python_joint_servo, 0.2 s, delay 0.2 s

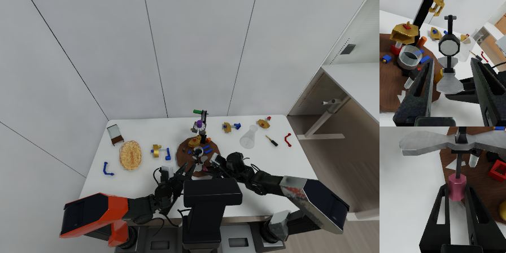R joints 46 87 -38 -16 13 -5, 229 -50 107, 39 74 -55, 85 -51 -9, 16. L joints -73 90 -29 -56 41 -33, 217 26 197, 84 -53 -8, -42 -74 52, 37. Camera -75 21 831, 62 0 -79, -3 -100 -2
right.servo_j([0.796, 1.518, -0.658, -0.287, 0.231, -0.079])
right.gripper.move(0.016)
left.servo_j([-1.275, 1.571, -0.510, -0.986, 0.717, -0.573])
left.gripper.move(0.037)

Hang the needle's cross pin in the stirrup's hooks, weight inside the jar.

right.servo_j([0.841, 1.564, -0.652, -0.352, 0.182, -0.056])
right.gripper.move(0.000)
left.servo_j([-1.230, 1.529, -0.539, -0.810, 0.610, -0.635])
left.gripper.move(0.021)
